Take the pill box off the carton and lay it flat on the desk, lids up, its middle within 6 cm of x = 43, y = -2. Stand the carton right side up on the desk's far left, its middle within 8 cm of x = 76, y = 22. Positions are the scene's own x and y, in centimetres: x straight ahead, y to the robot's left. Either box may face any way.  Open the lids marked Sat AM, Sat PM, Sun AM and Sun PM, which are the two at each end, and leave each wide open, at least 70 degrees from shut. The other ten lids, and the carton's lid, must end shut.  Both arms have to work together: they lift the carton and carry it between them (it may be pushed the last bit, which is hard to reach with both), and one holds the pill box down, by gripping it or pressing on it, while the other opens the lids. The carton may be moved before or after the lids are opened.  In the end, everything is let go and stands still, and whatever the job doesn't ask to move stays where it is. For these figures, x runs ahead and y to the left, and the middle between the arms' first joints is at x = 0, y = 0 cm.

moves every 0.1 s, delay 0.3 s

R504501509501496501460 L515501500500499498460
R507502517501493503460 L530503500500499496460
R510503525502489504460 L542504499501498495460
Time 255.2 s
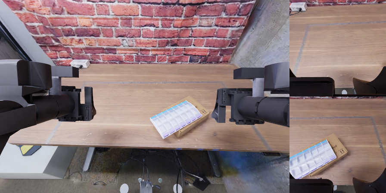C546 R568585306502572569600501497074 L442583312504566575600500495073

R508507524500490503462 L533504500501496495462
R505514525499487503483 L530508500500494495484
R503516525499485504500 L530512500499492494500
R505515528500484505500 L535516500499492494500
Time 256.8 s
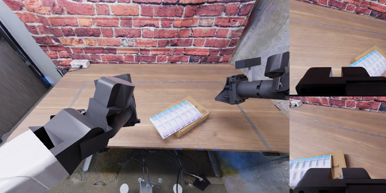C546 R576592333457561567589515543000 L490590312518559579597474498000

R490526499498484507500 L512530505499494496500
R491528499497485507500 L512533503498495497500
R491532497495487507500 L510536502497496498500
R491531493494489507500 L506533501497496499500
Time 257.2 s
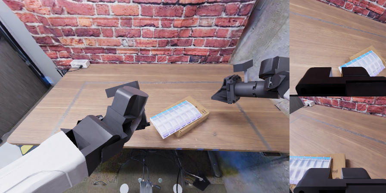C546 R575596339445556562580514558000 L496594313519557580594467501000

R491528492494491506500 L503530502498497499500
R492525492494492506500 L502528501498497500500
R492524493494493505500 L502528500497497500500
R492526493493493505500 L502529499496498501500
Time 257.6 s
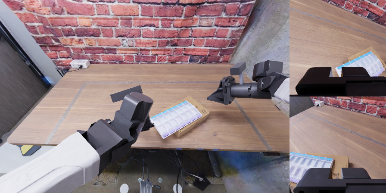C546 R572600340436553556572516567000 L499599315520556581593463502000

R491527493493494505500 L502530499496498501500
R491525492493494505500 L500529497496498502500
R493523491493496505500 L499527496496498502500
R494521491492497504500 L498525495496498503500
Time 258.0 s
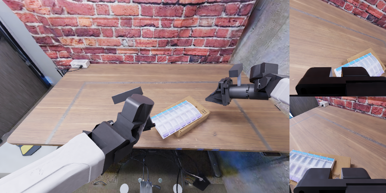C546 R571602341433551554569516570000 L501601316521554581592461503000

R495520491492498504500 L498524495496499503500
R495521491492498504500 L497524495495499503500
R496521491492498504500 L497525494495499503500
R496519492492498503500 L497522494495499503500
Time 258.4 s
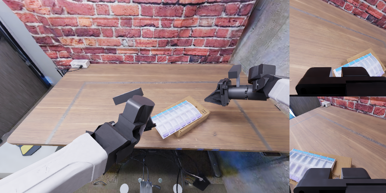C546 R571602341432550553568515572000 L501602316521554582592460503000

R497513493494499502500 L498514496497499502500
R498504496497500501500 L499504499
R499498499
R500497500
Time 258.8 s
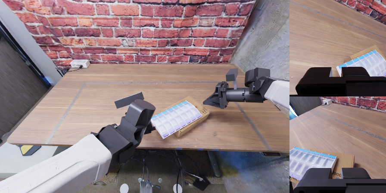C546 R570608339430552548566523572000 L501608315519558579593463505000

R500497501
R500497500
R500497500
R500498500
R500498501
R500498500
R501498500
R501498500
R500498500
R500498501
R500498501
R500498501
R500498501
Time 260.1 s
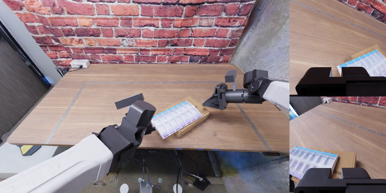C546 R570608339429552548566524571000 L501608315519558579593463506000

R501498501
R501498501
R501498501
hold
hold
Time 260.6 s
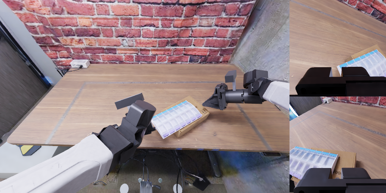C546 R570608339430552548566523571000 L501608315519558579593463506000

hold
hold
R496508497 L501505500
R493516495 L502511501500501500500
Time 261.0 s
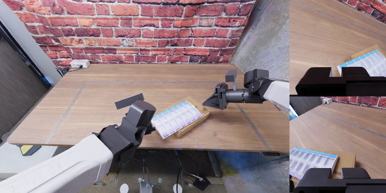C546 R570608339430552549566523571000 L500608315519558579593463506000

R492520494 L504515503
R492519498 L508517505
R492513501 L510515507
R492508502 L511512507
R492502501 L513506508
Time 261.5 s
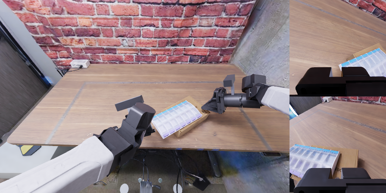C546 R568614336429552548566525571000 L500612315518559579593463506000

R491499500 L515502508
R493499501 L514499507
R493499501 L515495509
R493501500 L516490511503500498500
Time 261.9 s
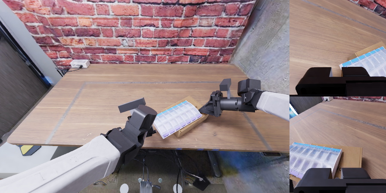C546 R565616335429551548566524571000 L502616315518560578593464506000

R493502499 L517488512503500497500
R493501499 L516487511503500497500
R493500499 L513488509503500498500
R494501499 L511491508502499498500
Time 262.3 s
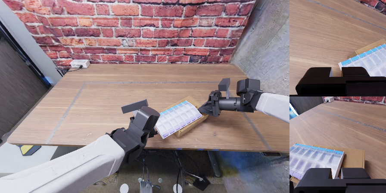C546 R564615335429551549566523572000 L504617316518560578594465505000

R496501499 L510492507
R496501499 L510492506
R496502499 L510492506
R496502499 L510493505
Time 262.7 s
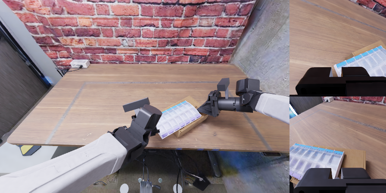C546 R563614335430551550566522571000 L505616317518559579593465505000

R496502499 L510493505
R496502499 L510493504
R496501498 L509493502501502497500
R495501497 L509494501501502497500
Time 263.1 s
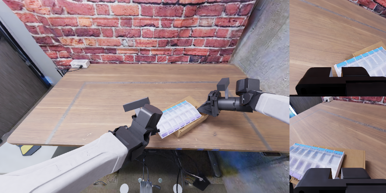C546 R563615335431552550567521571000 L505616318517559579594465506000

R495501497 L508494501501502497500
R495501497 L508494501501502497500
R495501497 L507495501502502497500
R495501497 L507495501502502497500
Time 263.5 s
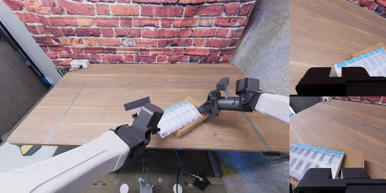C546 R564615335431552551568521571000 L505615318516559579594466507000

R495501497 L507495501502502497500
R495501497 L507496501501502497500
R495501497 L507496501501502497500
R496493498499499502500 L505489504503500497500
R496486499500499503500 L503482506504499497500
R494474499 L501471506504499497500
R492462499 L499460505504500498500
R481454496502503502500 L486456507503504498500
R469451491503506503500 L472456508503509498500
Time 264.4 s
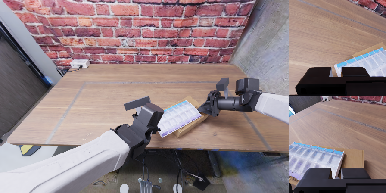C546 R564614335432553551568521570000 L505615318516560579594466507000

R469463489502505504500 L473465505502509498500
R465478490501507505500 L470478504501513499500
R467492493501510505500 L471490500499519499500
R468499493500512504500 L472495497498521499500
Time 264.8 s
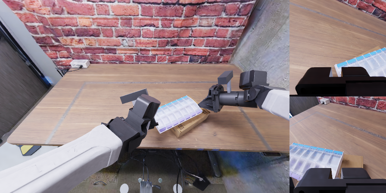C546 R557600333435551557572516567000 L497605323516558580594466506000

R462492495503513505500 L469498495498523498500
R461483501507515504500 L470502491498525498500
R461477503510517505500 L471506488496527498500
R460474506511518505500 L472508487496528498500
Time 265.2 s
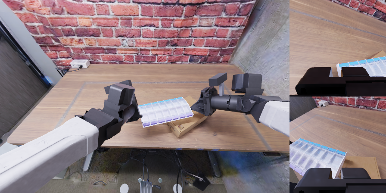C546 R547603327440554560578520559000 L486603327522559577594466499000

R461473509512519506500 L474509485495528497500
R462473511512520507500 L476512483493529497500
R475474515512516507500 L489513481492525497500
R475473515512517508500 L491516479490524496500
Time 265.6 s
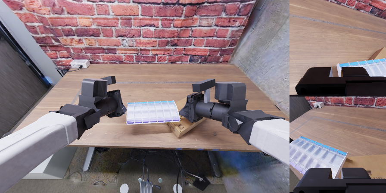C546 R533603322449554567585520549000 L472603330534559573593466485000

R473472515513518509500 L490518476489524495500
R465471512513518509500 L484520477488523495500
R459473511513517511500 L481524476487523494500
R460475513513519512500 L484526474487523494500
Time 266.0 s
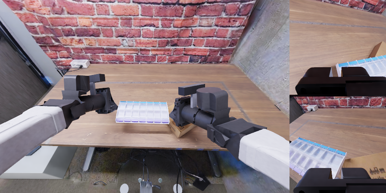C546 R523604319459553574591519536000 L463604333545558568589466470000

R474476519513516511500 L495523470487520493500
R486490524512513510500 L505531466487515493500
R497503528511510509500 L513535464487512493500
R498511527509507508500 L514539465487509493500
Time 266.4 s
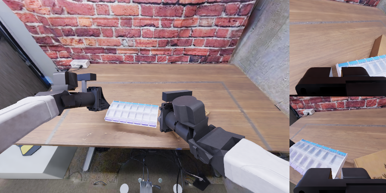C546 R510602314466550580594520527000 L453607337553560560585466459000

R496505524509504507500 L513539465487507493500
R493495525511503508500 L512538468488506494500
R491489526512502509500 L511532471489506494500
R491488526512502509500 L511528473491506494500
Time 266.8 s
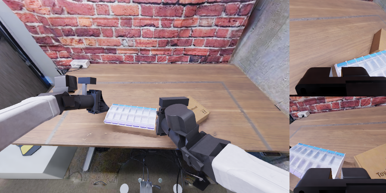C546 R511611315472551581596520520000 L453613335556561556582465455000

R491489525511501509500 L511528472490505494500
R491489524511501509500 L511528470489505494500
R491488524511501509500 L511528470489505494500
R491488524511501509500 L511528470489505494500
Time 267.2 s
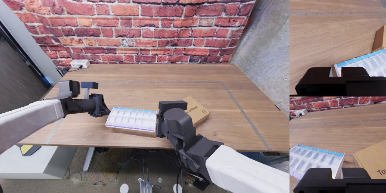C546 R511614315473550582596520520000 L453618335556561556582465455000

R491487524511501509500 L511528469489505494500
R491484524511501509500 L511525469489505494500
R491481523511501509500 L511522469489505494500
R491479523511501509500 L511519469488505494500
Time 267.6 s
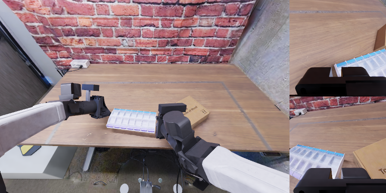C546 R511617315473550582596520520000 L453621335556560556582465455000

R491479523511501508500 L511519469488505494500
R491479523510501508500 L511519468488505494500
R491479523510501508500 L511518469488505494500
R490479523510500509500 L511516471489505494500
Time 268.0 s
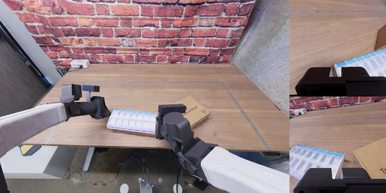C546 R511618316473550583596520520000 L453621335557560556582466455000

R490479523510500509500 L510515472489505494500
R489479523510500509500 L510515472489505494500
R493490522510500507500 L508520474490504495500
R496501521509501506500 L505525476491502496500
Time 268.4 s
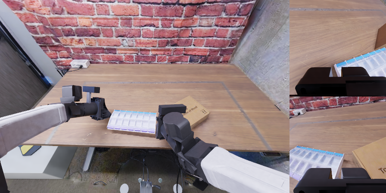C546 R511618316474550583596520519000 L454622334557561556582465454000

R496507521509501506500 L505530475491502496500
R495507522510500506500 L505532475491502496500
R494501524511500507500 L504529478492501496500
R493497525512500508500 L504526480494501496500
R492494526513500509500 L504523482494501496500
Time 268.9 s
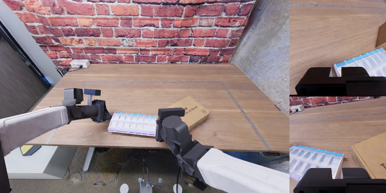C546 R512626315474552582597519519000 L454627332557562554582464455000

R492493526513500509500 L504523482494501496500
R493493524512500508500 L503522481492501497500
R495494521509500506500 L502523478491500497500
R499499518507500504500 L501523477490500498500
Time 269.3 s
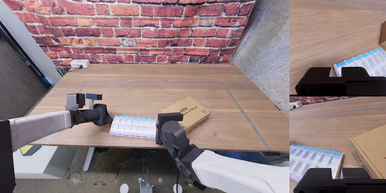C546 R512631315474550583596519518000 L454632332557561555582464455000

R502503515504501502500 L498525476489499499500
R508507513502502500500 L493524478490498501500
R515510511500504497500 L487523480490496503500
R520510509500504496500 L482519484491495504500
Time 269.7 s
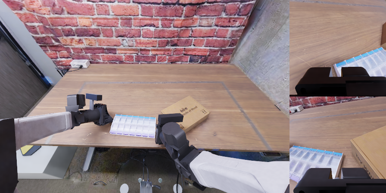C546 R512631316474547584596520518000 L454632334557559557582466454000

R525509506499505495500 L477516487492494505500
R526500502498503496500 L475505491493495504500
R526487500499502497500 L475495494494497503500
R523459502501503498500 L475479495497500503500
R520438504502503498500 L477466494500503503500
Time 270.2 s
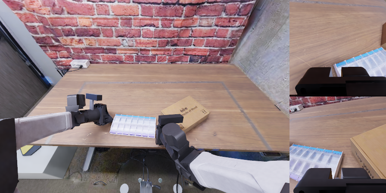C546 R513633315474549583596519519000 L454632334557559557582465454000

R518439506501504498518 L481464489501505503500
R516446510499504497518 L483463485502506503500
R522465513493505502516 L489468484504507503500
R530480515487507507500 L493475484504508503500
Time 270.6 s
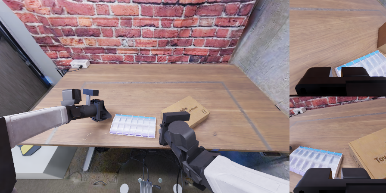C546 R514617312471547584595522520002 L452624336561556555578465449000

R542488521484508512500 L505482482504509503500
R546486526485508516500 L515484482505509504500
R534486521490505513500 L510488484504505504500
R531486523491504513500 L518489483504505504500
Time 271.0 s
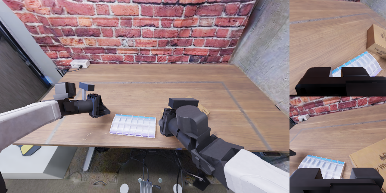C546 R519607315470551581594530516018 L454615335568551552572467439000

R532489525491503513500 L522495482504505504500
R534491527491503512500 L521498484504504504500
R543495531491505512500 L524497486505503504500
R541499529489504513500 L525495489507502503500
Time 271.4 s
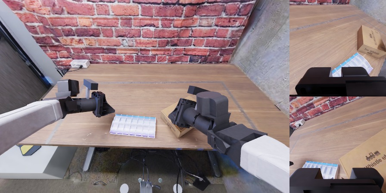C546 R527603319465554577589546509018 L463610332574547548565470430000

R540500528489503513500 L524495490507501503500
R542500528490504514500 L525495492507501503500
R542500527490504514500 L525496494508501503500
R539501525490504513500 L520498496507499504500
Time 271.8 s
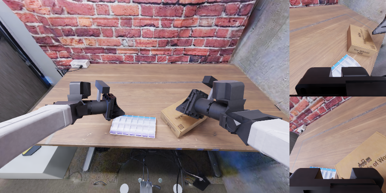C546 R537601327460555573582558500018 L477609327580543541555474421000

R542503527489504514500 L520500497508499504500
R546505527489505516500 L519500498508499504500
R541506522490505513500 L509501501507496504500
R544509522490505514500 L509503502507496504500
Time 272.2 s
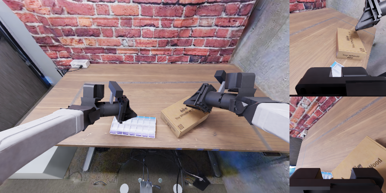C546 R546600333454556569572569493018 L491607323585539535545478414000

R545509523489505515500 L509506503507496504500
R541508523491504513500 L506507503506495505500
R547511522490506514500 L510511503506496504500
R548513521488506516500 L512515503506497504500
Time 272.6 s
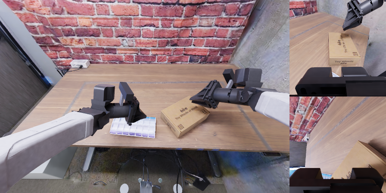C546 R554600339446554565560578484018 L501606321589535531538483409000

R542512519491505513500 L505517505504495505500
R543516517490506513500 L507522505503495505500
R539517513489506513500 L506525506503495505500
R537515515490505512500 L504526507503495505500
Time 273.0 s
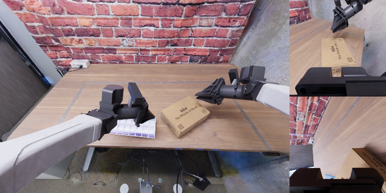C546 R563602346440551562548585476018 L511603318592530526530490405000

R536519512491506511500 L502526507502494506500
R533522508492506509500 L497523509502493506500
R530523506493506508500 L494522510502492506500
R529521507495505506500 L492521510502492506500
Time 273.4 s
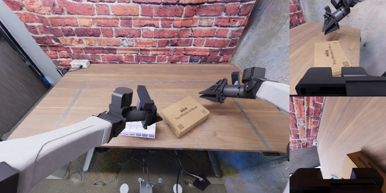C546 R568604350435549558536587467018 L518606317594528522524494403000

R529519508496505504500 L491521511501492506500
R530517509497505503500 L491522510501492506500
R531517509498506503500 L491522510501492506500
R531519508497506503500 L491522511501492506500
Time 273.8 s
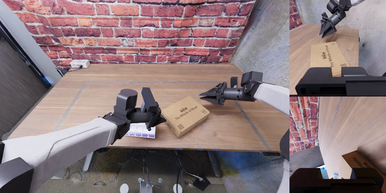C546 R569608350431547556529588461018 L521606316594527520522496403000

R531519507498506502500 L489521511501492506500
R530517508499506500500 L487520512500491506500
R528514507500505499500 L485519512500491506500
R527512507500505499500 L484518512500491506500
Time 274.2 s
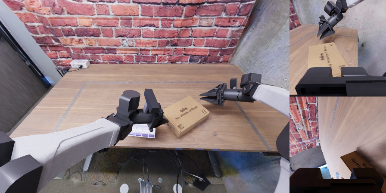C546 R570610350430545555524588459018 L524607315595526519520497402000

R527512507500505499500 L484518512500491506500
R527513507500505499500 L484519511500491506500
R524513504500505499500 L485518510500491506500
R515509502500503499500 L488515508500493505500
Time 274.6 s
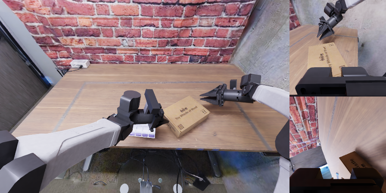C546 R571610351430545555524588459018 L524607316595526519521497402000

R506503502 L491508508500495504500
R499501503 L494503506500497502500
R498501503 L495502503
R498501502 L497501501
